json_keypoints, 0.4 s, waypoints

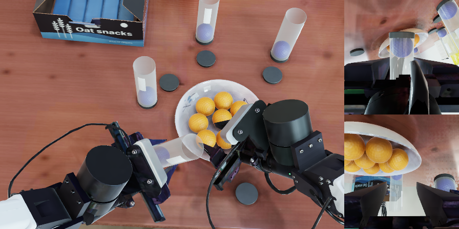R 285 -61 79, 47 64 -61, -82 58 -1, 47. L 241 20 96, 62 -59 -52, 79 47 39, 41. Camera -3 6 741, 44 1 -90, 4 -100 1
{"right": {"points": [229.1, -138.4, 151.5, 312.3, -80.5, 79.1, 257.9, -41.9, 78.3]}, "left": {"points": [166.9, 90.9, 158.4, 265.0, 34.2, 108.5, 216.6, 5.0, 84.3]}}

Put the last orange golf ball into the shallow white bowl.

{"right": {"points": [217.3, -183.8, 202.2, 322.8, -150.5, 141.3, 271.8, -91.1, 136.2]}, "left": {"points": [157.0, 60.4, 126.5, 221.7, -36.6, 96.4, 204.2, -46.3, 96.4]}}
